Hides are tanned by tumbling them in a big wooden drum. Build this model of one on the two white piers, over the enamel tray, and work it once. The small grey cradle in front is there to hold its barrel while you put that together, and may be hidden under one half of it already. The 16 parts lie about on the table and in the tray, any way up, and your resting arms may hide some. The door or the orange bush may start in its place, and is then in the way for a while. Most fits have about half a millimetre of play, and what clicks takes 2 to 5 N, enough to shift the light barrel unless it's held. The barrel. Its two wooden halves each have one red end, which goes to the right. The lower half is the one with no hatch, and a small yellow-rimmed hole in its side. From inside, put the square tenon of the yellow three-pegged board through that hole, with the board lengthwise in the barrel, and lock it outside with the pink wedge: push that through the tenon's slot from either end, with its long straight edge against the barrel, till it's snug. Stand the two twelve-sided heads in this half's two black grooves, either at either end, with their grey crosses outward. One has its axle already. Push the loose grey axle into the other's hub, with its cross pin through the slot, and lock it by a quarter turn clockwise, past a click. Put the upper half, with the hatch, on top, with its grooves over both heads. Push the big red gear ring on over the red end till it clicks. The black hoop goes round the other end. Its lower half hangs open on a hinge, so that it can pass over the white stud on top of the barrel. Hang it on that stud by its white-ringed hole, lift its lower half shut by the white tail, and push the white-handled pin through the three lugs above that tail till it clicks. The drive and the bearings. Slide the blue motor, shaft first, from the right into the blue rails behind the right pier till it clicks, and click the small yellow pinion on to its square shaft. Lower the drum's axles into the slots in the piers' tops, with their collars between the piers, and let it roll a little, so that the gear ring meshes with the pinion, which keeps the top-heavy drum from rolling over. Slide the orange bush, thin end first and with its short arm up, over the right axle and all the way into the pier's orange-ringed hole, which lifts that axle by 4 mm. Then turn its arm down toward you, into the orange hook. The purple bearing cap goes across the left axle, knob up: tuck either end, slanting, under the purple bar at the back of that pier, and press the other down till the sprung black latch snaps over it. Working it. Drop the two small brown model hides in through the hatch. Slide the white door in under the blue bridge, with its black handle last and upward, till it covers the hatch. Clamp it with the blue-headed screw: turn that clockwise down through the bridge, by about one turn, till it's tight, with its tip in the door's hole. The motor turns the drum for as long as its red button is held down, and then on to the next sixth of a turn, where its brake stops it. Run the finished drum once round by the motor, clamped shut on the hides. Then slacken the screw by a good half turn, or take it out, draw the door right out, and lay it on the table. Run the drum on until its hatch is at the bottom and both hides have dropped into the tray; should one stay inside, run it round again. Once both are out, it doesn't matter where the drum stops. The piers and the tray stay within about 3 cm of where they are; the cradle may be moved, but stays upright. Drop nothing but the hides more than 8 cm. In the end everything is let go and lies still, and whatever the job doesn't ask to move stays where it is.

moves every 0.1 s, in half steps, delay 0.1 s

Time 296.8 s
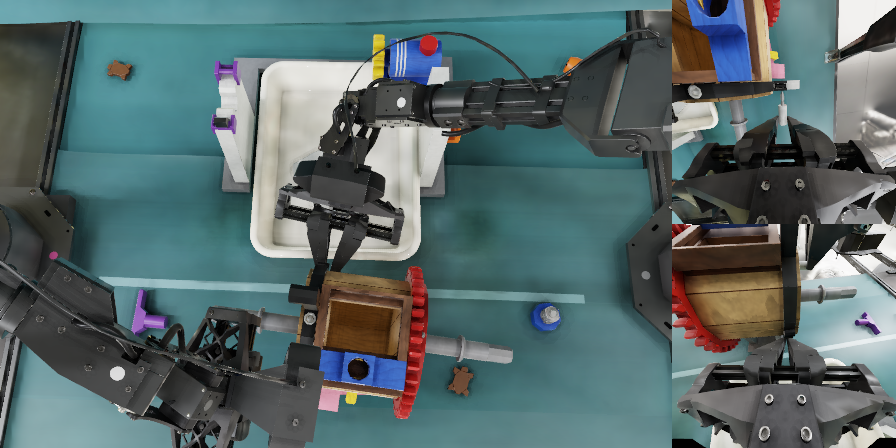C573 R501681287480547414403498522000 L482669255526596496484501401013

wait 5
L499502502500498500490
L501504503500496500490
hold
hold
